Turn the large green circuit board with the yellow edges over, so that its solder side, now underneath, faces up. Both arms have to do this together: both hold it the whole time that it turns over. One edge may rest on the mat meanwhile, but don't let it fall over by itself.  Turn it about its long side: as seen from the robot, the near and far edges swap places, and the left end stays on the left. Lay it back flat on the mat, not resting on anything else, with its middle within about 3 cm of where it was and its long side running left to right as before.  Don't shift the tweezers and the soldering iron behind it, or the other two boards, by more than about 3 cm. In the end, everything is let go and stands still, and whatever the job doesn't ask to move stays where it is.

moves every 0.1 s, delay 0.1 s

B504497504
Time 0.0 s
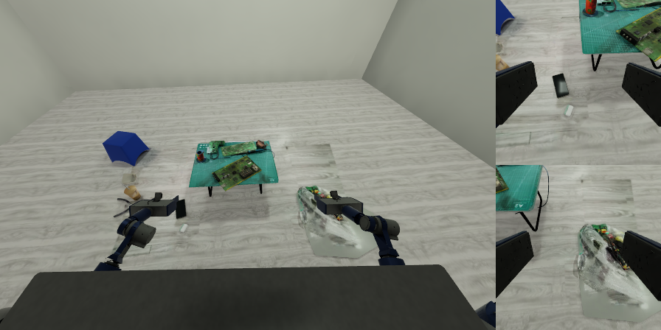C547 R600685371500566575600497502086e604635242 L402684369497565576600502502086e400635239 E500547

R497502499 L499502499 B508494508
R497502499 L499502499 B511491510
R498501499 B514489512
B515488513
B515488513
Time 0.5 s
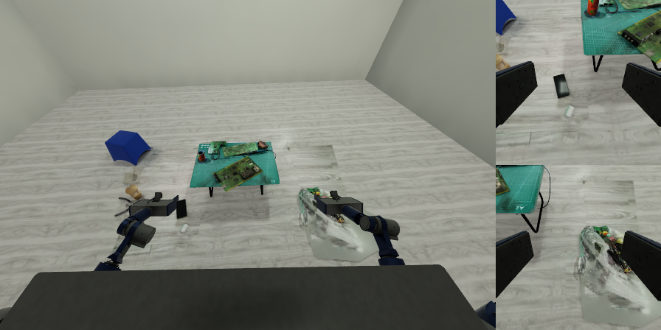C547 R600685371500566575600497502086e603635241 L402684369497565576600502502086e400635238 E500547

B515487513
B515487513
B515487514
B515488514
B515488514
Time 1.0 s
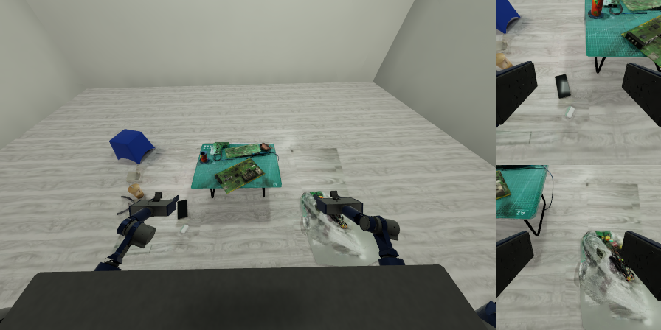C547 R600685371500566575600497502086e603635241 L402684369497565576600502502086e400635238 E500547

B515488513
B515488513
B515488513
B515488513
B515487513
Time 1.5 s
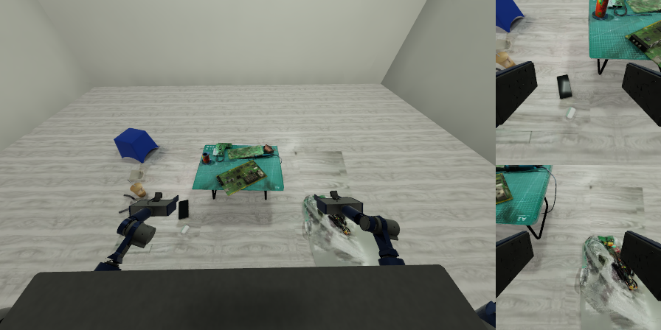C547 R600685371500566575600497502086e603635241 L402684369497565576600502502086e400635238 E500547

B515487513
B515487514
B515488513
B515488513
B515488513
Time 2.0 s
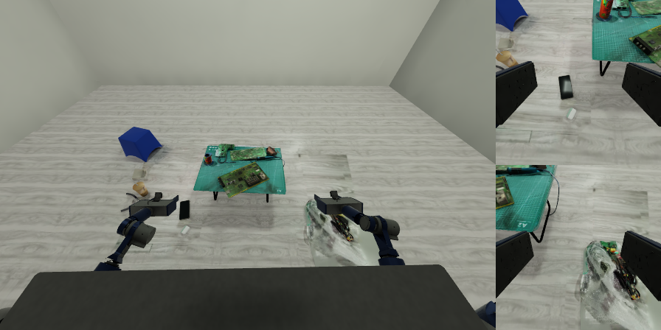C547 R600685371500566575600497502086e603635241 L402684369497565576600502502086e400635238 E500547

B515488513
B515487514
B515487514
B515487514
B515488513
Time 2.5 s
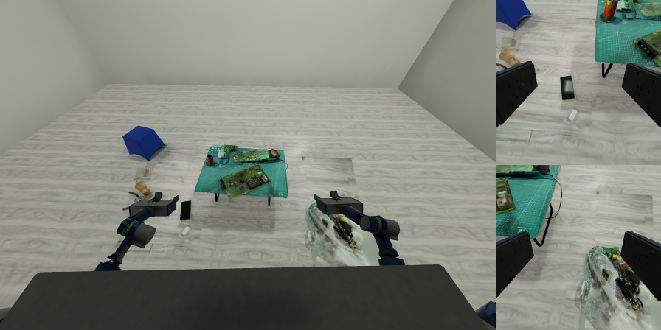C547 R600685371500566575600497502086e603635241 L402684369497565576600502502086e400635239 E500547

B515488513
B515488513
B515488513
B515487513
B514487514
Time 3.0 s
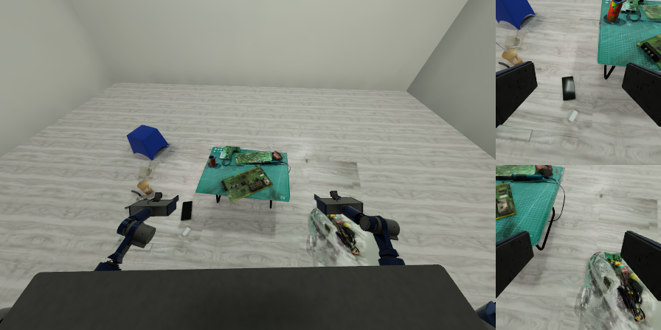C547 R600685371500566575600497502086e603635241 L402684369497565576600502502086e400635238 E500547

B514487514
B515488513
B515488513
B515488513
B515488513
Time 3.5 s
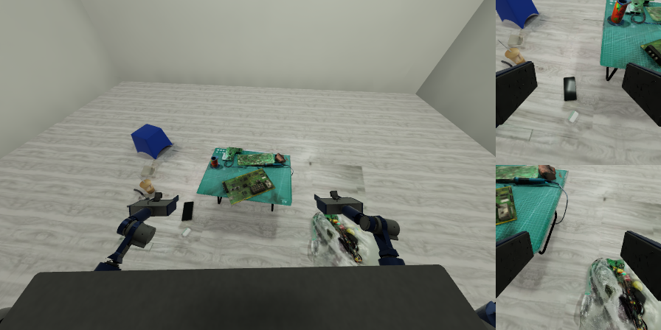C547 R600685371500566575600497502086e603635241 L402684369497565576600502502086e400635238 E500547

B515487514
B515487514
B515487513
B515488513
B515488513
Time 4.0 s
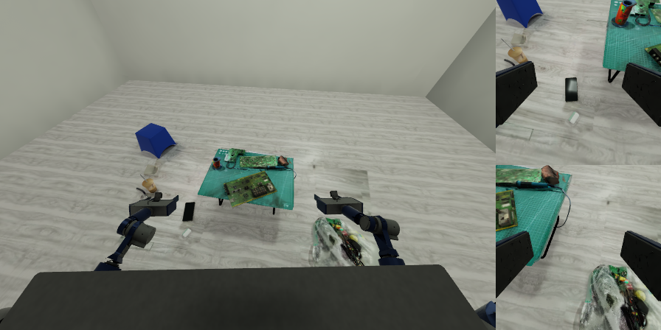C547 R600685371500566575600497502086e603635241 L402684369497565576600502502086e400635238 E500547

B515488513
B514488514
B514487514
B514487514
B515487514
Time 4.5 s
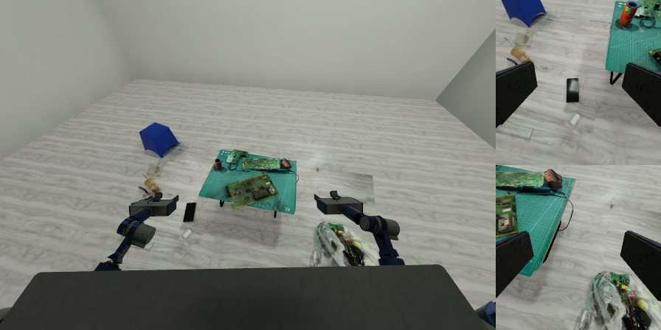C547 R600685371500566575600497502086e603635241 L402684369497565576600502502086e400635239 E500547

B515487513
B515488513
B515488513
B515488513
B515488513
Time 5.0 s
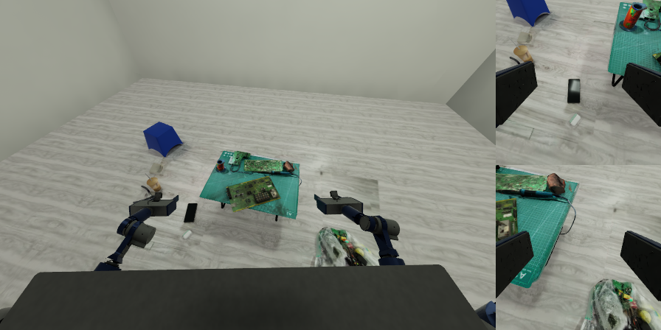C547 R600685371500566575600497502086e604635241 L402684369497565576600502502086e400635238 E500547

B515487513
B515487513
B515487514
B515487514
B515488514
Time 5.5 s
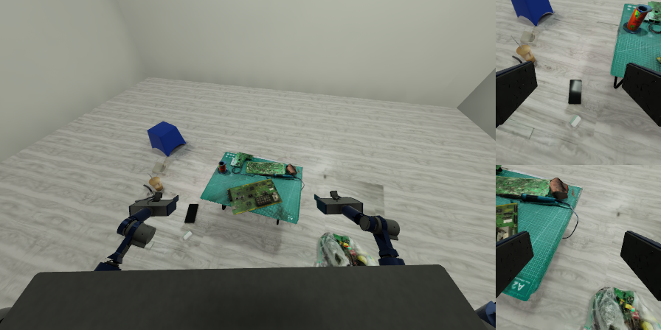C547 R600685371500566575600497502086e603635241 L402684369497565576600502502086e400635238 E500547

B514488513
B514488513
B514488513
B515487513
B515487513
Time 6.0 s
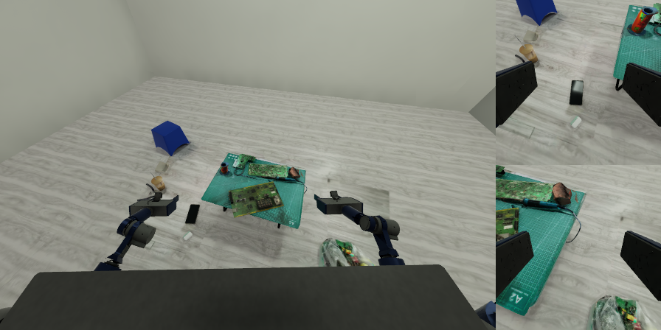C547 R600685371500566575600497502086e603635241 L402684369497565576600502502086e400635238 E500547

B515487513
B515487514
B515488514
B515488513
B514488513
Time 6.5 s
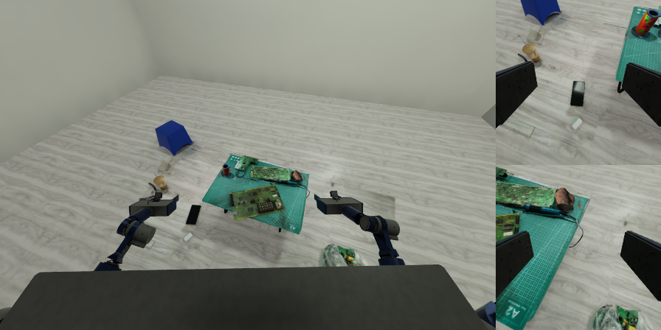C547 R600685371500566575600497502086e604635241 L402684369497565576600502502086e400635238 E500547

B514487513
B514487513
B515487514
B515488514
B515488513
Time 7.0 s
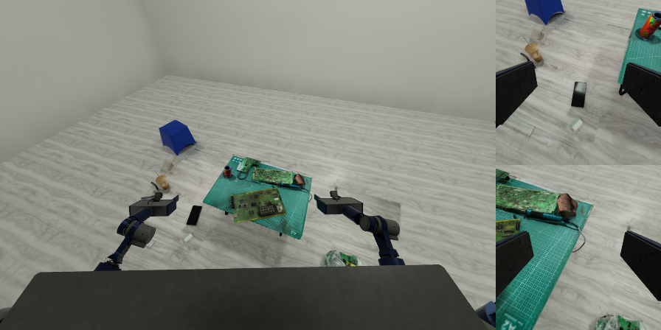C547 R600685371500566575600497502086e603635241 L402684369497565576600502502086e400635238 E500547

B515488513
B514487513
B514487513
B514487514
B515487514
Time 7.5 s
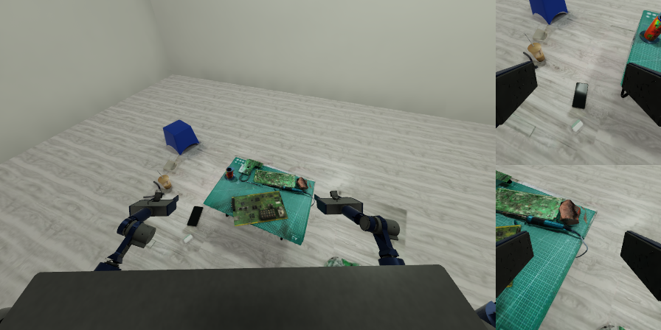C547 R600685371500566575600497502086e603635241 L402684369497565576600502502086e400635238 E500547

B515488514
B515488513
B515488513
B514487513
B514487513
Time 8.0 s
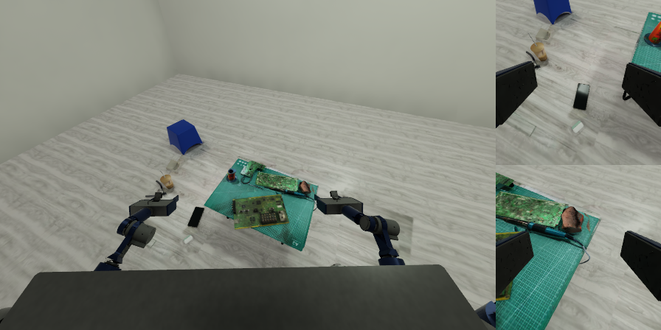C547 R600685371500566575600497502086e603635241 L402684369497565576600502502086e400635238 E500547

B514487513
B515487513
B515488513
B515488514
B515488514
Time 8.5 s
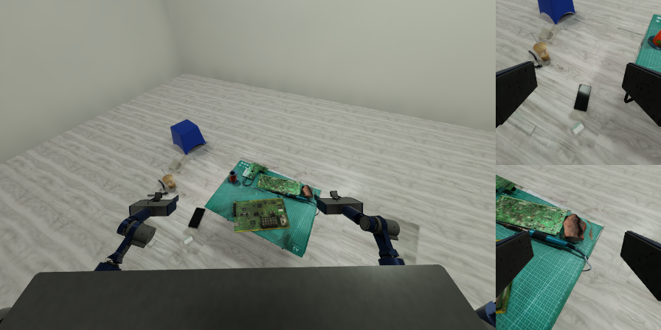C547 R600685371500566575600497502086e603635241 L402684369497565576600502502086e400635238 E500547

B514487513
B514487513
B510490509
B507494506
hold
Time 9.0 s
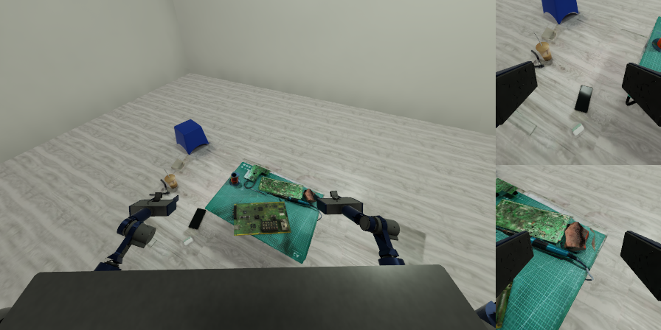C547 R600685371500566575600497502086e603635241 L402684369497565576600502502086e400635238 E500547

hold
hold
hold
hold
R498499500498501502488 L503499500499499499500
R497498499497502503488 L506498500497497497500
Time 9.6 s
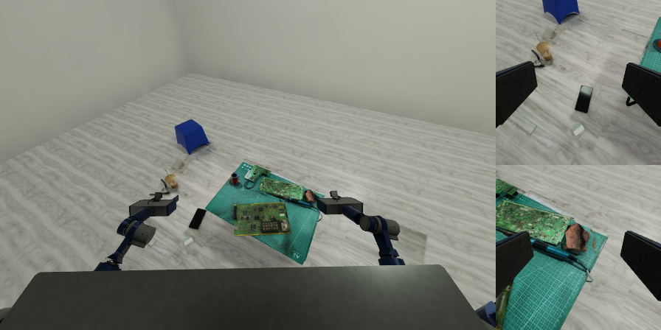C547 R599686371500568574600498502080e602635243 L402685368497566575600502502086e402635240 E500547

R492495497494505506495 L514495500494493494500
R489492496490508509500 L521492500492491491500
R484488494486512514500 L530488501489487487500
R480486492483514517500 L536487501487484485500
R475484491480516520500 L545483502484482482500
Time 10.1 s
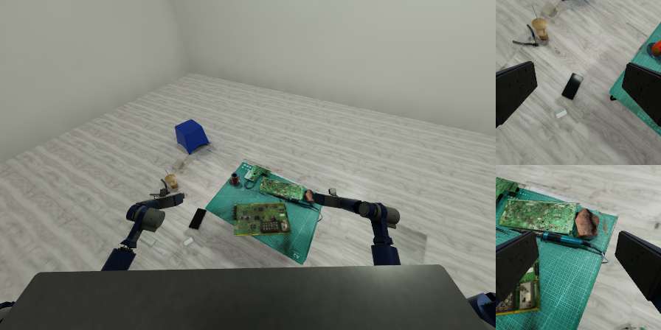C547 R593682367496582558597517483075e592634254 L414680369497579562596485524086e415633252 E500547

R473482490478518522500 L550482501482479480500
R472480490477518523500 L552479502481478479500
R471480490476518523500 L552479501481479478500
R471479491476519524500 L553478502481479478500
R471479490477519524500 L553479502481479479500
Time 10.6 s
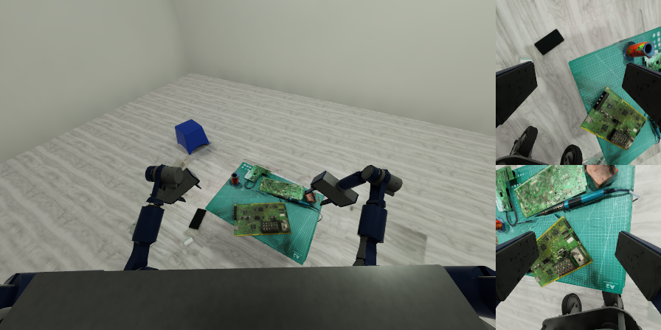C547 R579672361473593523571536440075e581625278 L440672369513594532567468567086e437620275 E500547

R471479489477518523500 L553479502481478479500
R471480489476518523500 L552479502481478479500
R472480490476518523500 L552478501482479479500
R472480490477518523500 L552478501482479479500
R474481491479517521500 L546482501483482481500
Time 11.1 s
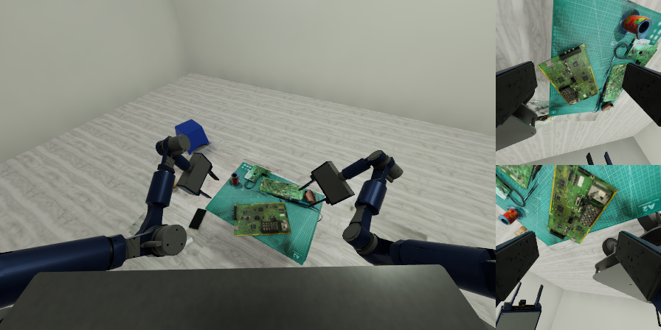C547 R564662355439579499530522407075e578614294 L467662369542590510521480596086e445603291 E500547

R477483493481515519500 L541484502485484483500
R482487494485511515500 L532486502488486487500
R486490495489509512500 L525489501491489490500
R491493497493506508500 L517493500494493493500
R494496498495504505500 L511495500496496495500
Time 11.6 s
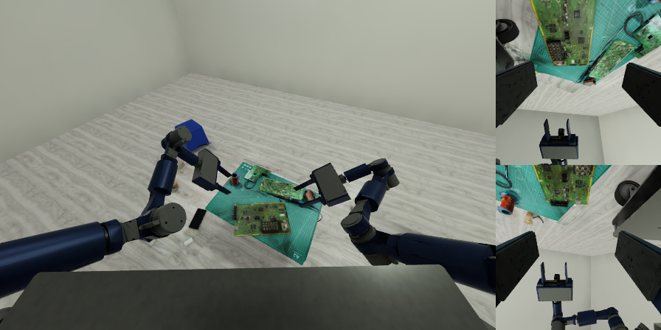C547 R555656352420560495507502400075e576610298 L482656370560580505495498600086e447596296 E500547

R498498499498502502500 L504498501498498498500
L501499501
hold
hold
R499507500e500506501 L500507500e500508500
R500514500e500514500 L500514500e500515500
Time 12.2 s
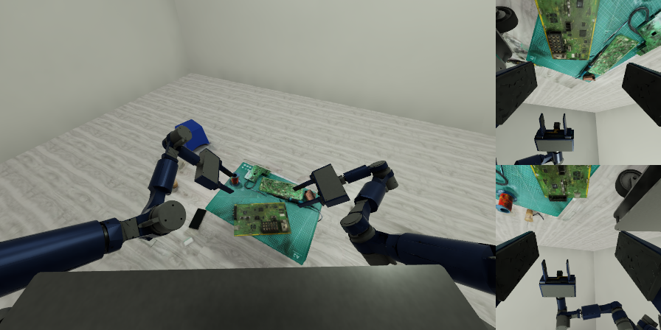C547 R554656352419558496505501400075e576611298 L484656370562579505493499600086e447596296 E500547

R501516500e499519502 L499518499e502519500
R500519500e499521502 L500519500e503521500
R500519500e500520501 L500519500e502519500
R500518500e500518500 L500518500e501518500
R500517500e499520502 L500517500e502520500
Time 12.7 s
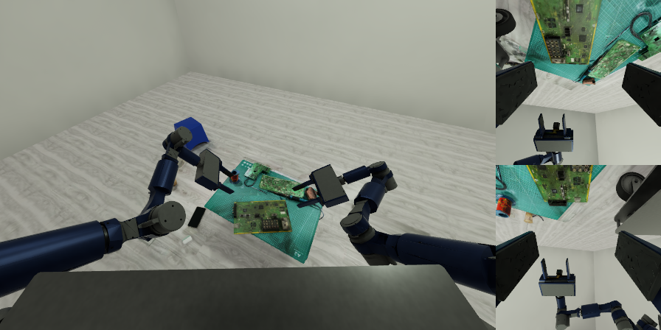C547 R554656352419558496506501400075e576611298 L484657370562579505493499600086e446596296 E500547

R500519500e499521502 L500519500e502521500
R500519500e500520501 L500519500e501520500
R500518500e500519501 L500518500e501519500
R500518500e500518501 L500518500e501518500
R500518500e501518500 L500518500e500518500
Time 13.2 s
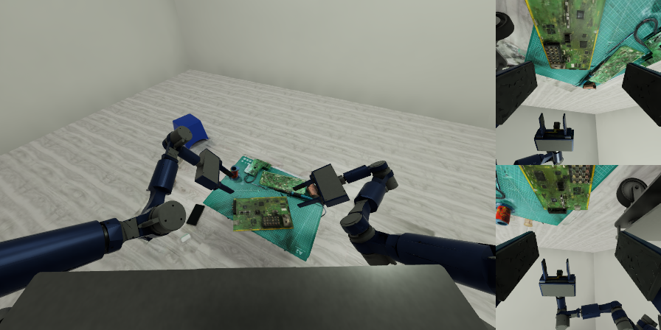C547 R554656351419558496506500400075e576611298 L484656370562579505493500600086e447596296 E500547

R500518500e499519501 L499517500e502519500
R500519500e499521502 L500519500e502521500
R500519500e500519501 L500519500e501520500
R500518500e501518501 L500518500e500518500
R500517500e499520502 L500518500e503519500
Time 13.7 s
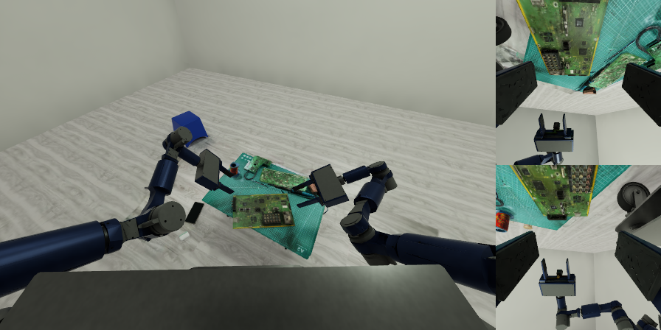C547 R554656352419558496506501400075e576611298 L484656370562579505493499600086e446596296 E500547

R500519500e499521502 L500519500e503521500
R500519500e500520501 L500518500e501520500
R500518500e500519501 L500518500e500519500
R501518500e500518501 L500518500e500519500
R501518500e501518500 L500518500e500518500
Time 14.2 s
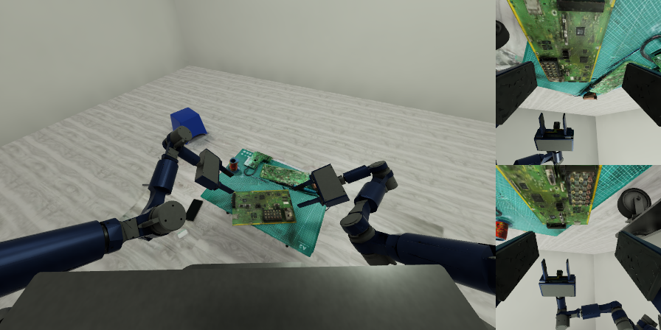C547 R554656351419558496506500400075e576610298 L484656370562578504493500600086e447595296 E500547

R500518500e501518500 L500519500e500518500
R500517500e499520501 L499517500e502519500
R500519500e498521502 L500519500e503521500
R500519500e500519501 L500519500e501519500
R500519500e500518500 L500518500e500518500
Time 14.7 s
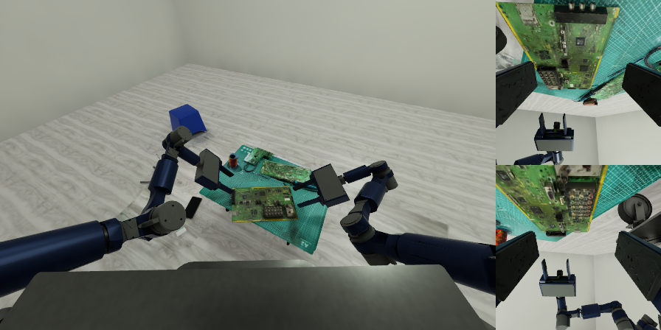C547 R554656351419558496506500400075e576610298 L484656370562579505493499600086e447596296 E500547

R500517499e499519501 L500517500e502519500
R500519500e499521501 L500519500e502521500
R500519500e500519501 L500519500e501520500
R500517500e498520502 L499518500e503520500
R500518500e499522502 L500519500e503521500
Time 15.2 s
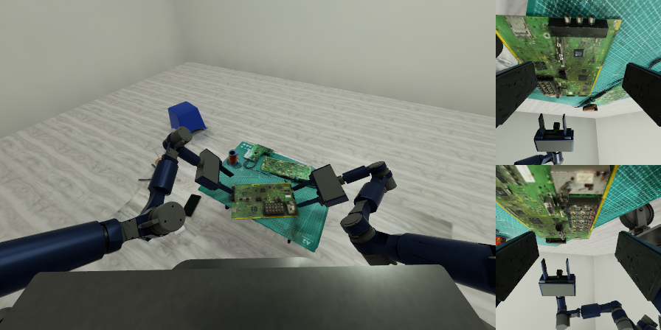C547 R554656352419558496506500400075e576609298 L484656370562578504493500600086e446595296 E500547

R500519500e500520501 L500518500e502520500
R500513500e500513501 L500512500e501513500
R500505500e498508502 L500505500e503507500
R500504500e500505501 L501504500e502505500
R500503500e500503500 L500503500e500503500
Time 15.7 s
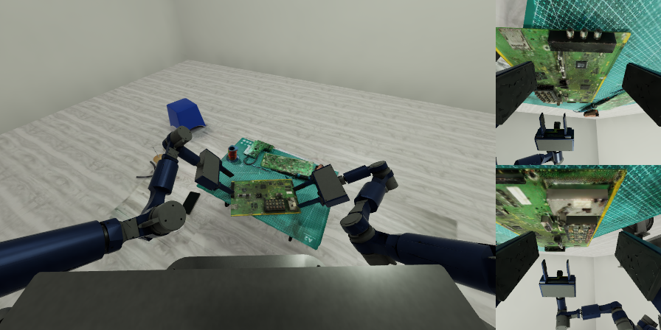C547 R554656351419558496506500400075e576610298 L484656370562578504493500600086e447595296 E500547

R500503500e500503501 L499503500e500504500
R500503500e500504501 L500503500e501504500
R500503500e500505501 L500503500e502504500
R501503500e499505502 L500503500e502505500
R501503500e499506502 L500503500e502505500
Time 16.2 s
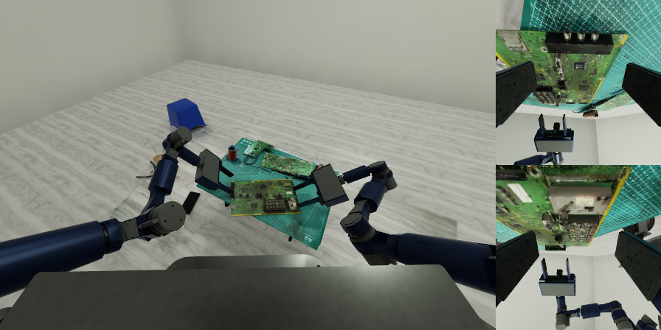C547 R554656352419558496506501400075e576610298 L484657370562579505493499600086e446596296 E500547

R500503500e498506502 L500503500e503506500
R500504500e499505501 L500504500e502505500
R500503500e500503501 L500503500e501503500
R500503500e500504501 L500503500e501504500
R500503500e500505501 L500503500e501505500
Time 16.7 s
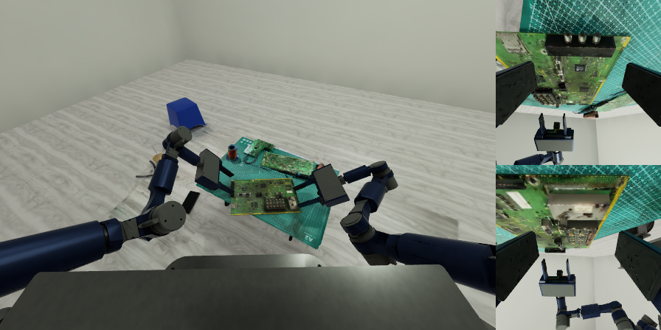C547 R554656352419558496506500400075e576610298 L484656370562579505493499600086e446595296 E500547

R500503500e499505501 L500503500e502505500
R500502500e499505502 L500503500e503505500
Re498505502 L500502500e503504500
Re498504502 Le504504500
Re498504503 Le504504500
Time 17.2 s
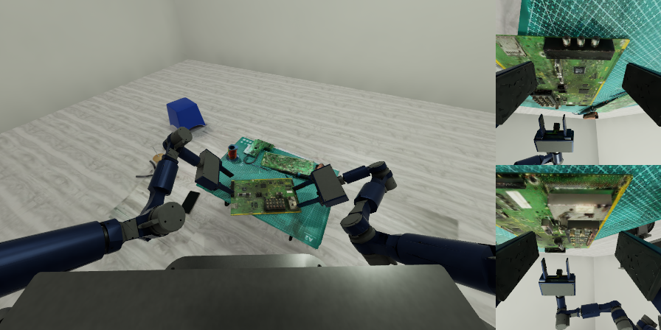C547 R554656352419558496506501400075e576610297 L484657370562579505493499600086e446596296 E500547

Re498504503 Le504504500
Re498504502 Le504504500
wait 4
R501500499 L501500499500501500500
R501499497 L501498499
R501498496499501500500 L501498500501501500500
R502497496 L502498499501502500500
R501498498 L502499499
hold
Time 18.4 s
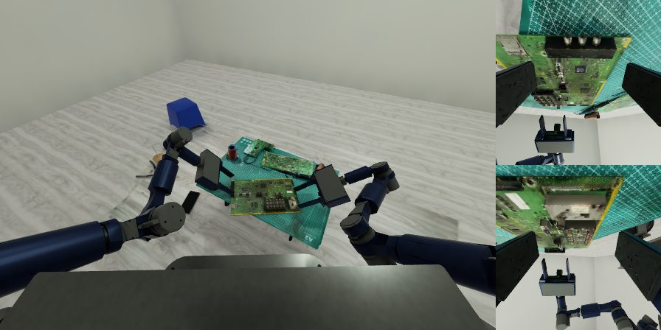C547 R555656351419558496505500400075e575611297 L484657370562579504495499600086e446596296 E500547

hold
hold
R498506501501501500500 L501505500
R496512502 L502510501
R495512501 L503510501
R496509500 L502508500
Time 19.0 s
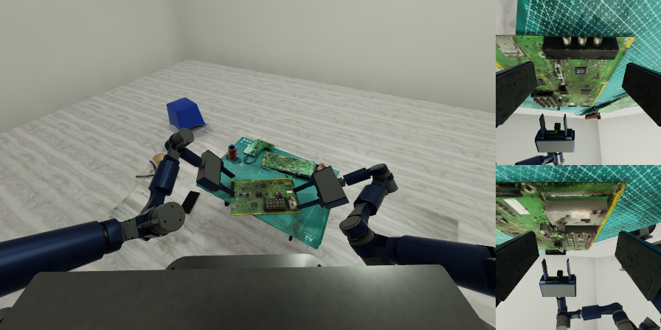C547 R554659351419559497504501400075e575612296 L486659370562579504495499600086e445596296 E500547

R495510500 L503510500
R494511500 L503512500
R495512499 L503513500
R496513499 L503512500
R497510500 L501510500
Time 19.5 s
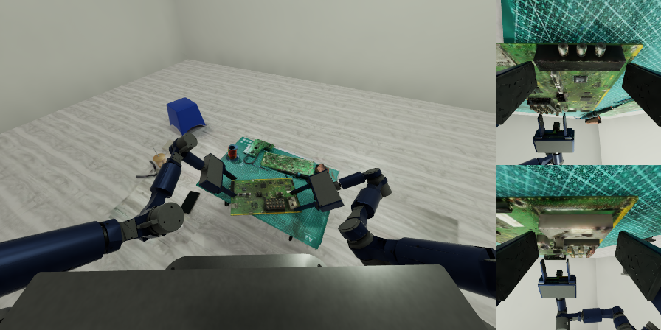C547 R552664351419558497503501400075e575613295 L487664370562579504496499600086e444597296 E500547

R498507500 L500508500
R499504500500500500469e504505497 L500504500499500500476
R500502500500500500469e504504497 L500501500499500500476
R501501500500500500483 L500501500500500500484
R500500500500500500482 L500501500500500500483
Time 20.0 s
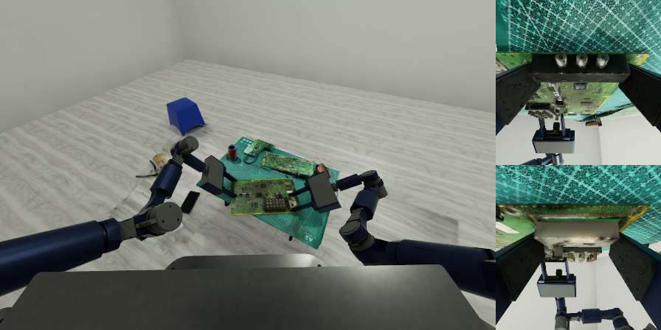C547 R550666351418558497504501400063e575614294 L487666370562578503496499600080e444597297 E500547

R500500500500500500482 L500500500500500500483
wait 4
R500497500 L500497500
R500493500 L500493499
R500484500 L500484500
R500478500 L500477501
R500471500503500500490 L500468501504500498490
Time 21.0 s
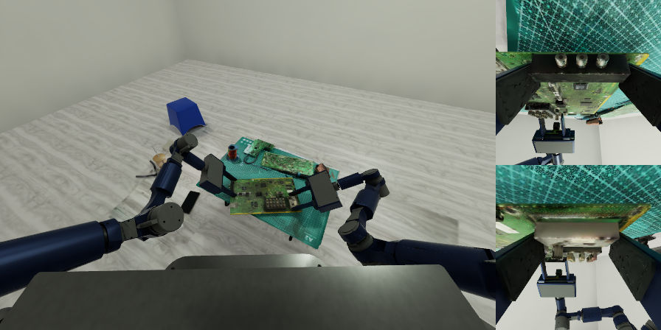C547 R550660350418557497504500400063e573613294 L487661369562579503496500600080e446596295 E500547

R500467500506500501490 L501462501506500496490
R500465500512499504490 L501455499512501493490
R500463499517499506490 L501449499518501491490
R499463499523499509490 L501445496525503489490
R499464500528498511490 L502443494529505487490
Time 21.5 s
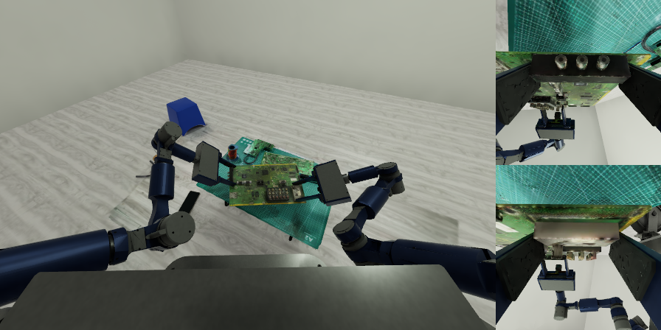C547 R550641351414549510504527404063e570613292 L487635369572566522496473596080e455597288 E500547

R500467502532495512490e505512489 L501445492532507486490
R500469504535494512490e512514490 L501446491535509485490
R500475505535492512490 L500453489536511486490
R500480506535490511490 L500460488535513487490
R501488508535489509490 L500472488535515489490
